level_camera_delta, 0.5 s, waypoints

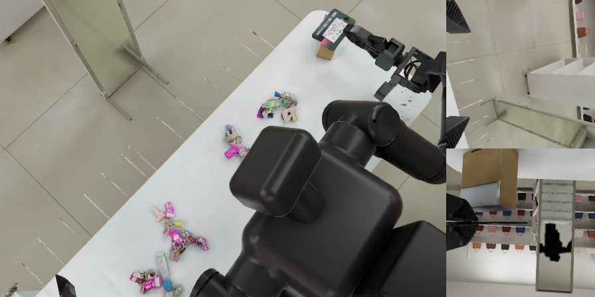R 362 1192 702, -78 5 62, -6 -100 -1, 3. L -415 1081 -7, -42 61 67, 84 -1 54, 103. Camera 1316, 0 96 28, 100 0 0

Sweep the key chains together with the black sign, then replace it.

R460462460506451432497
